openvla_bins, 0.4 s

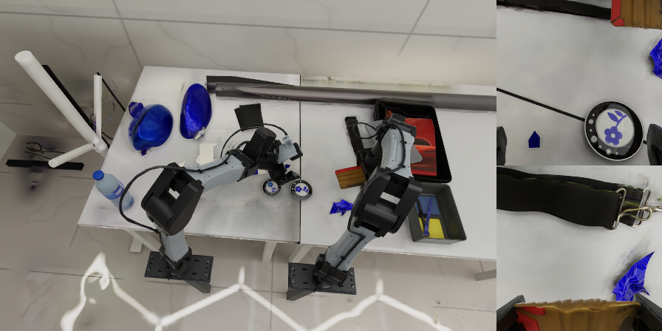R 396 30 930, 1 49 87, 15 86 -48, 72. L 147 -4 923, 79 9 61, 27 84 -47, 93. Camera 931, 0 -50 -87

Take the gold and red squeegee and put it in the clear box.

162 139 117 129 133 132 160 121 129 126 128 128 128 242
